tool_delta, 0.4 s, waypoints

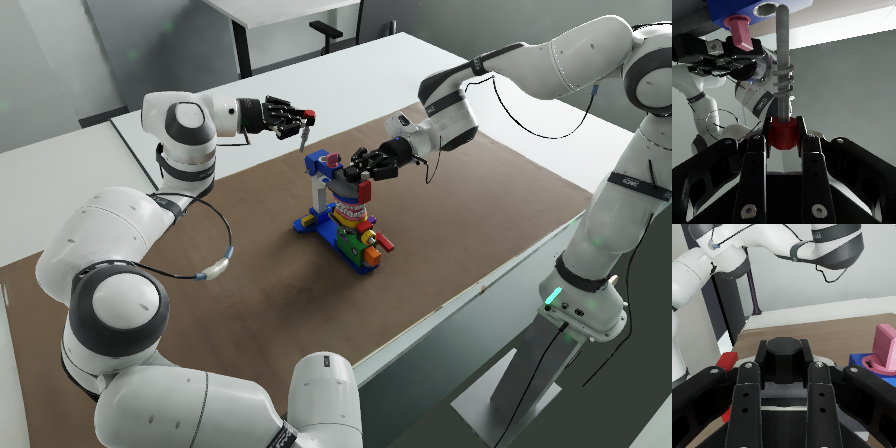R 39 597 768, -80 1 -61, -60 13 79, 29. L -64 496 848, 91 23 36, -34 -12 93, 26. Camera 868, 0 70 71, 100 0 0

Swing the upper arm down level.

R503500497499500501471 L486510519498480484474
